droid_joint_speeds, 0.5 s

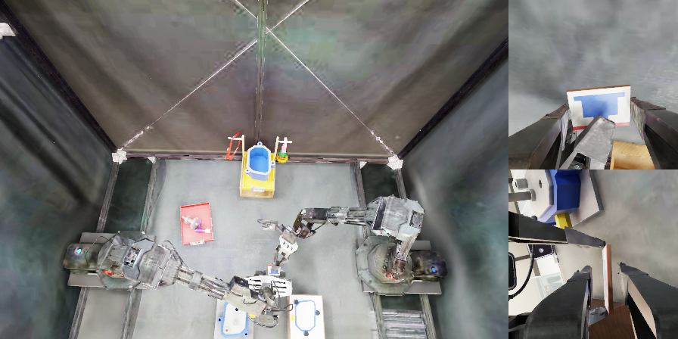R joints -24 17 37 -99 -57 125, -22 -63 69, -69 52 -51, 46 -22 -86, 17. L joints -16 35 -11 36 65 58, -38 -62 70, 46 -25 -85, 7 97 -25, 43. Camera -167 16 1135, 44 0 -90, 2 -100 1

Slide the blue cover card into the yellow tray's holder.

[0.00, 0.00, 0.00, 0.00, 0.01, 0.01, 1.00, 0.00, 0.00, 0.00, 0.00, 0.00, 0.00, 0.62]
